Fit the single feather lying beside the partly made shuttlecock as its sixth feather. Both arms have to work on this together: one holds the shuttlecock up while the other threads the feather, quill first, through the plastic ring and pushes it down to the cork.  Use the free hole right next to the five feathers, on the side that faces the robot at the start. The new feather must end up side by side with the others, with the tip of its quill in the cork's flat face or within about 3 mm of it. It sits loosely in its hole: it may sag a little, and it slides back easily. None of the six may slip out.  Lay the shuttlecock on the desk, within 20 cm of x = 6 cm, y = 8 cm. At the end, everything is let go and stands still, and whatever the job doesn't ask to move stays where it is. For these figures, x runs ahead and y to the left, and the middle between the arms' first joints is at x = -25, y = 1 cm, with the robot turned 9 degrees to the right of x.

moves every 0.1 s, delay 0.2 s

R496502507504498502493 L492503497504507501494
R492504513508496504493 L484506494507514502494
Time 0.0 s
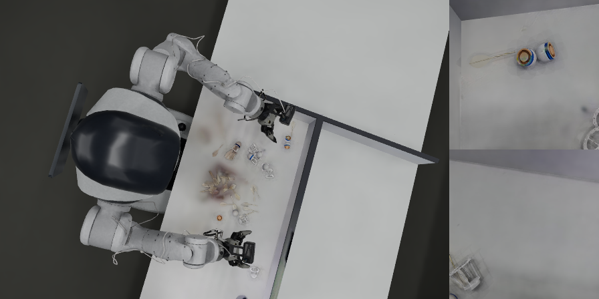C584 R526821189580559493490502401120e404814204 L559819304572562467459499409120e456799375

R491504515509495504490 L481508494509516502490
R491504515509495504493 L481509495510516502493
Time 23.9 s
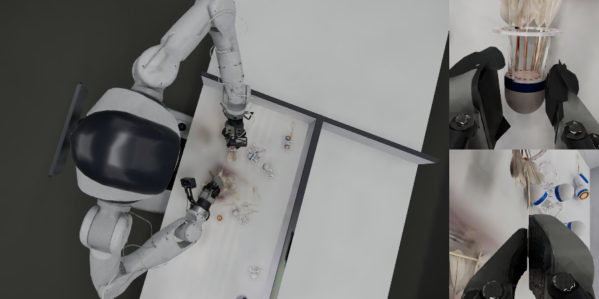C584 R496840259546531583557418499000e401795170 L509852289496569428400497503024e493753390

R506505514499498495500 L501499499
R504503508499499497500
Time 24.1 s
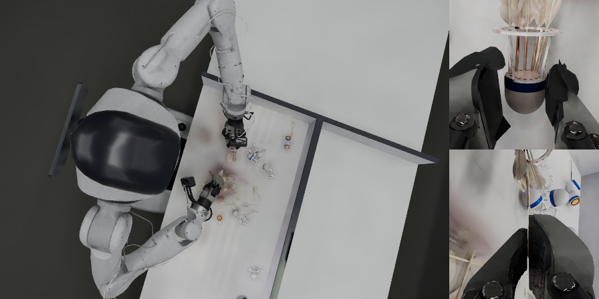C584 R497841261547530583553415501000e402796171 L509851289496569428400497503024e493753390

R504502507
R504503507
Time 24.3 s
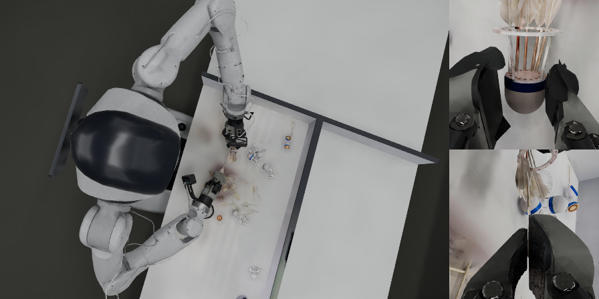C584 R498842263547530583550414503000e403798172 L510851289496569428400497503024e493753390

R504502507
R503503507
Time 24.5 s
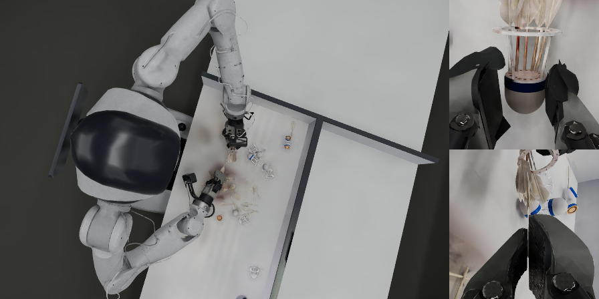C584 R498843264547530583550414503000e404799173 L510851289496569428400497503024e493753390

R504503507
R502502505
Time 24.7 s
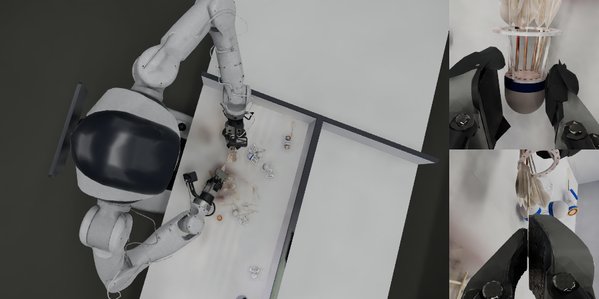C584 R499844266547530583550414503000e404800174 L510851289496569428400497503024e493753390

R502501503
R502501503
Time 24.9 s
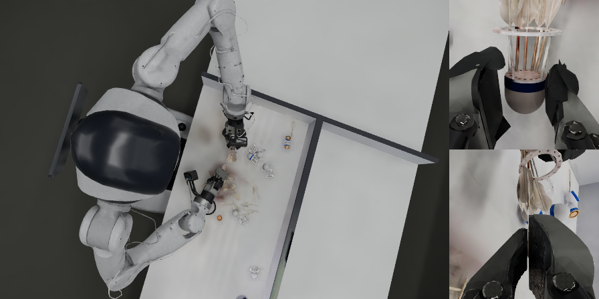C584 R499844266547530583550414503000e405800175 L510851289496569428400497503024e493753390

R502500502
hold
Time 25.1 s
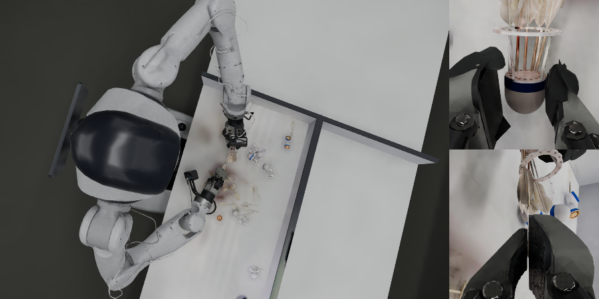C584 R500844267547530583550414503000e405801175 L510851289496569428400497503024e493753390

hold
hold
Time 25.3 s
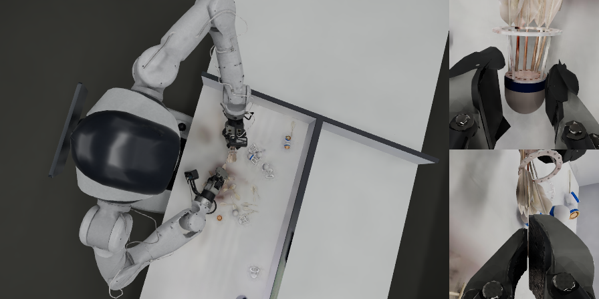C584 R500844267547530583550414503000e405801175 L510851289496569428400497503024e493753390

R500500502500501503500
R500499504500502506500
R500497505501501505500
R500497505501501503500
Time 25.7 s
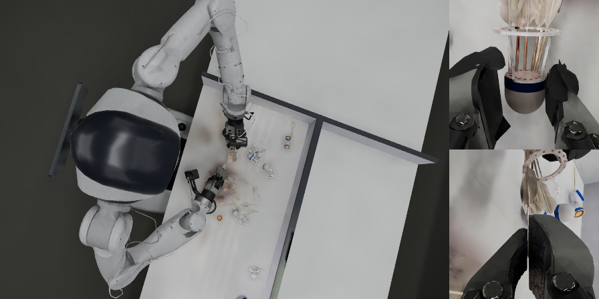C584 R500844268546532583555416502000e405801176 L510851289496569428400497503024e493753390

R501500505
R501499505
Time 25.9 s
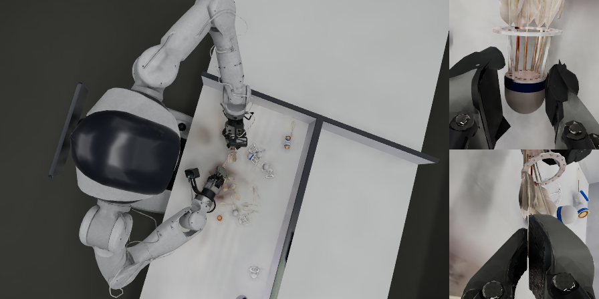C584 R500844268546533582556417502000e406801176 L510851289496569428400497503024e493753390

R500500503
hold
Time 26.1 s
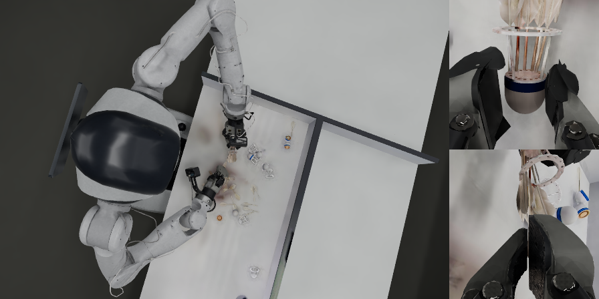C584 R500844269546533582556417501000e406802177 L510851289496569428400497503024e493753390

hold
hold
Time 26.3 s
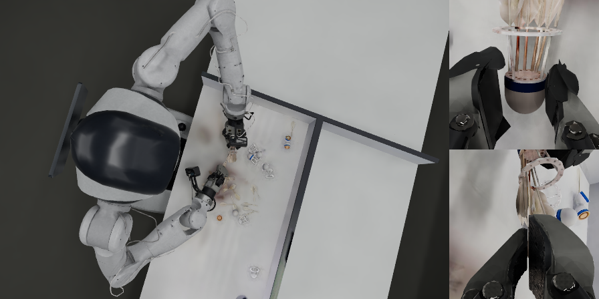C584 R500844270546533582556417501000e406802177 L510851289496569428400497503024e494753390

R500501501
R500501502
R500501502
R500501502
R501501503
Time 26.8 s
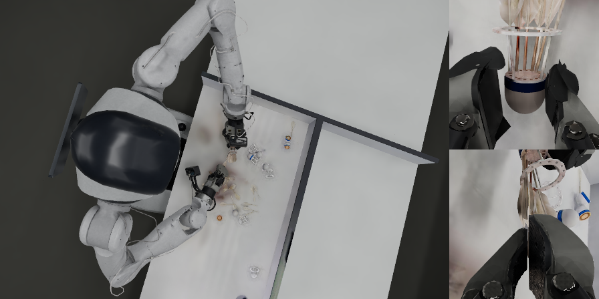C584 R500844270546533582557418501000e406802177 L510851289496569428400497503024e494753390

R501501504
R501500503
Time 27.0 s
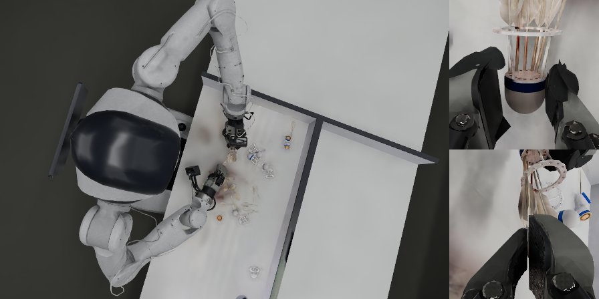C584 R500845271546533582557418501000e406803178 L510851289496569428400497503024e494753390

hold
hold
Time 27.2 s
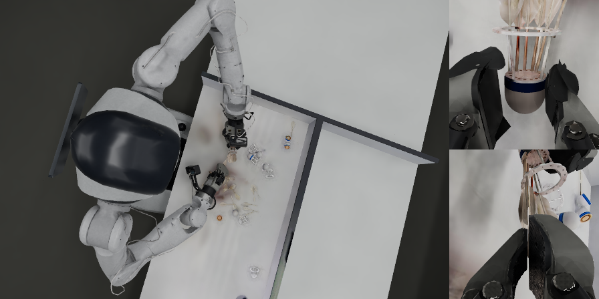C584 R500845271546533582557418501000e406803178 L510851289496569428400497503024e494753390

hold
R502501504
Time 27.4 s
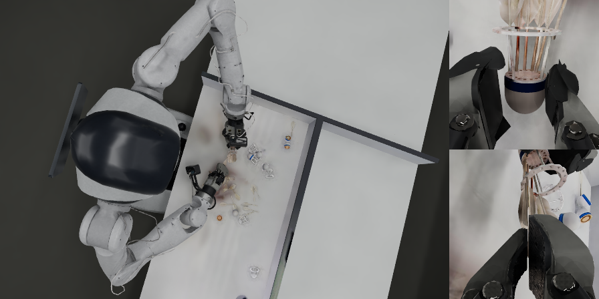C584 R500845271546533582557418501000e406803178 L510851289496569428400497503024e494753390

R503502507
R503502509
R503502509
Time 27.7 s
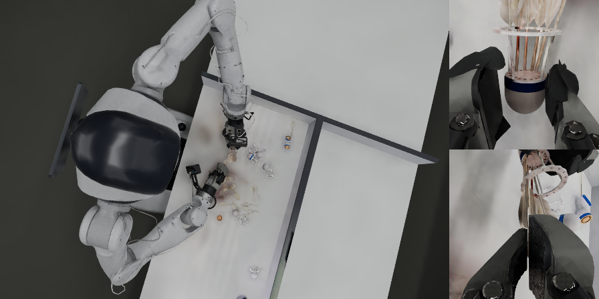C584 R501845272546533582557418501000e407803179 L510851289496569428400497503024e494753390

R501501505
R501501504
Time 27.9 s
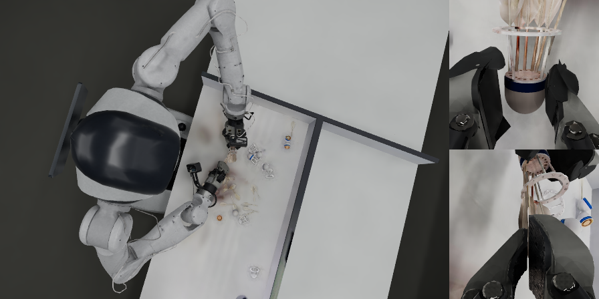C584 R502846274546533582557418501000e408804180 L510851289496569428400497503024e494753390

R502501505
R502501506
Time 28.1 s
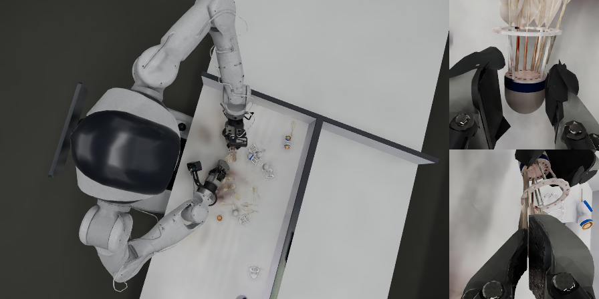C584 R502846275546533582557418501000e408805181 L510851289496569428400497503024e494753390

R502501506
R502501506
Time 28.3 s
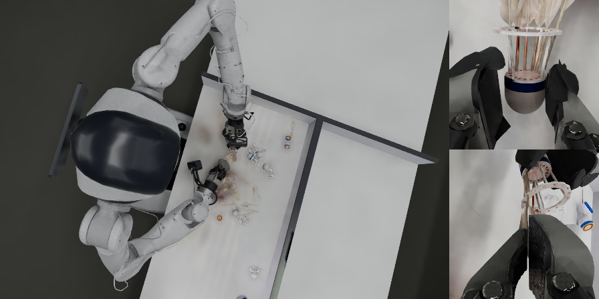C584 R502846276546533582557418501000e409805182 L510851289496569428400497503024e494753390

R502501506
R500500505 L499499499
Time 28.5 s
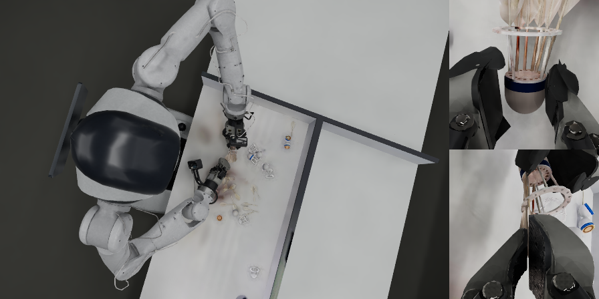C584 R503847277547533582556417501000e409806182 L510852289497569428400497502024e494753390

R499499503 L498498498
hold
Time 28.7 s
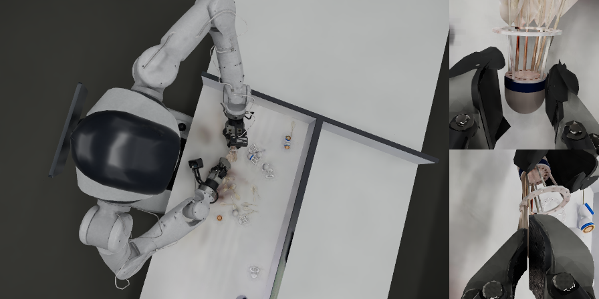C584 R503847278546533582556417501000e409806183 L510851289496569428400497502024e493753390

hold
R500500501500499500511
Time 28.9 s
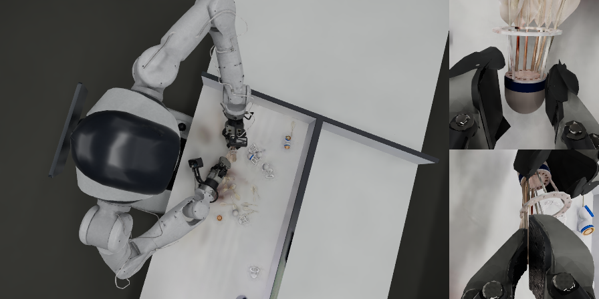C584 R503847278546533582556417501001e410806183 L509851289496569428400497503024e494753390

R500500501500499500511
R500500501500500500519
R500500500500500500512
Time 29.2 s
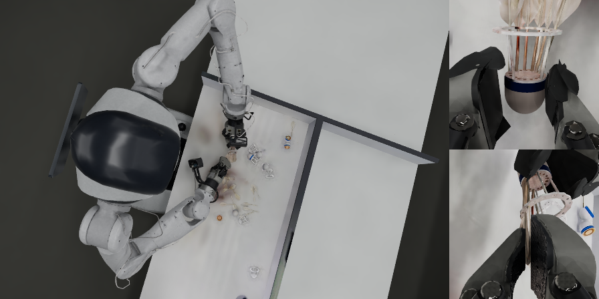C584 R503847278546533583556417501012e410806183 L509851288496569427400497503024e494753390

R500500500500500500518
R500500501500500500512
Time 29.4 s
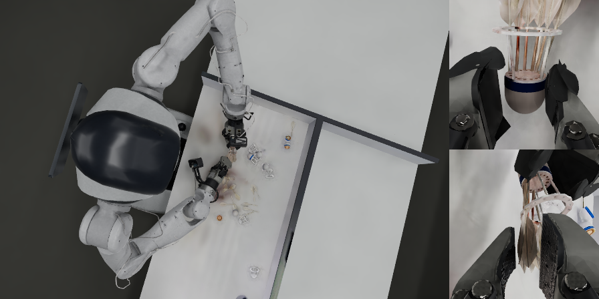C584 R503847278546533582556417501020e410806183 L509851288496569427400497503024e494753390

R500500501500500500518
R500500500500500500512
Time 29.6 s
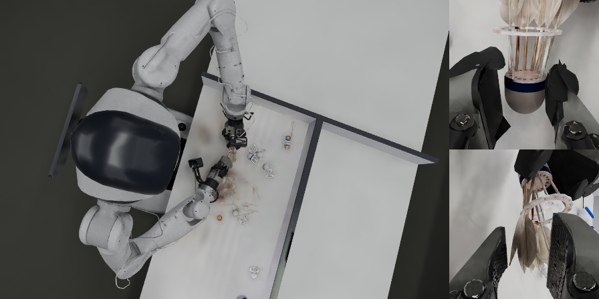C584 R503847278546533582556417501031e410806183 L509851288496569427400497503024e494753390

R500501500500500500507
hold
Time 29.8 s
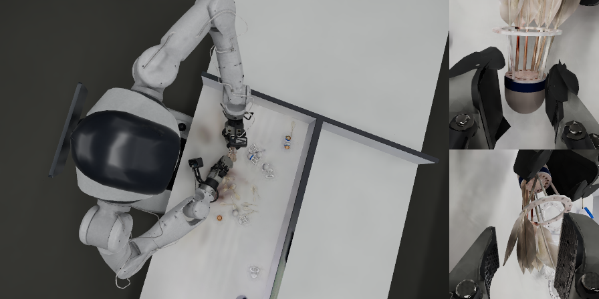C584 R503847278546533583556417501042e410806183 L509851288496569427400497503024e494753390

hold
hold
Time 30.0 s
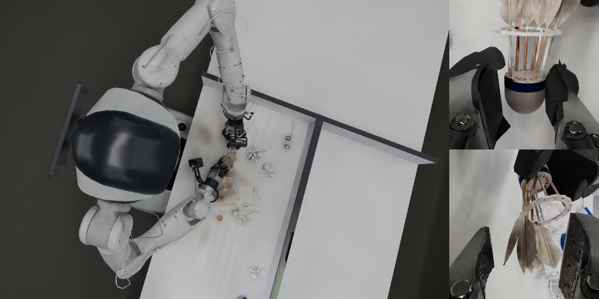C584 R503847278546533582557418502042e410806183 L509851288496569427400497503024e494753390

R497497491
R494495481
R490485467
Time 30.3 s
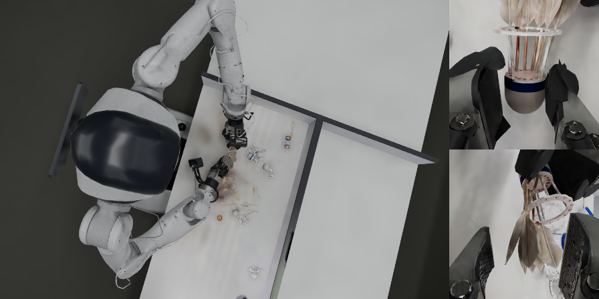C584 R502846276546533583556417502042e409805181 L509851288496569427400497503024e494753390

R488475460
R487470458
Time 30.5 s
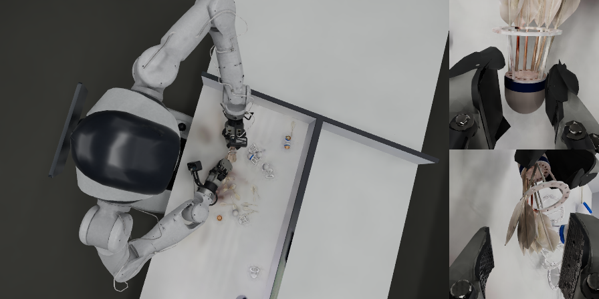C584 R501844272546533583557418501042e407802177 L509851288496569427400497503024e494753390

R487471460
R492484476
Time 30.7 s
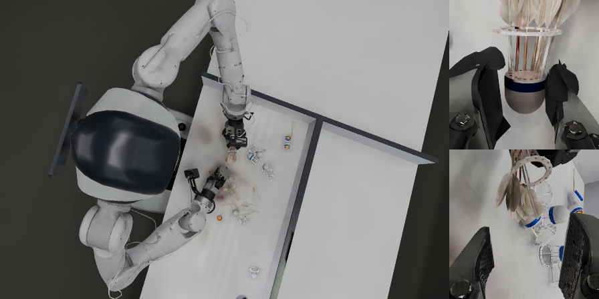C584 R498838263546532583556417501042e403797171 L509851288496569427400497503024e494753390

R497495492
hold
